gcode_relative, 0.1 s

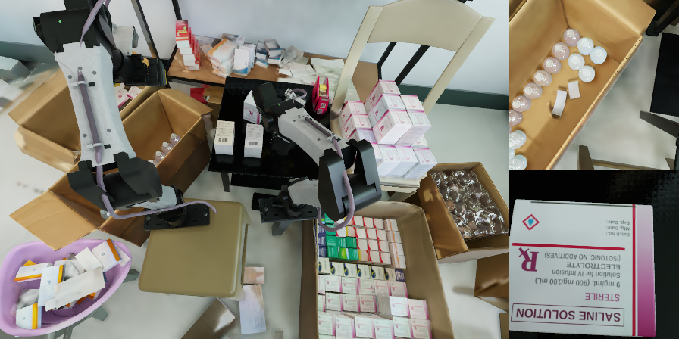R 255 -188 112, 46 -41 -79, -62 -78 4, 94. L 278 222 315, 47 -2 -88, 0 -100 2, 94. Camera -202 -8 790, 41 -8 -91, -9 -99 4

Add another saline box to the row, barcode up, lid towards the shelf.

T1 G91 G1 X-2.4 Y-3.4 Z4.5 A-0.3 B-0.9 C4.5 S93.7
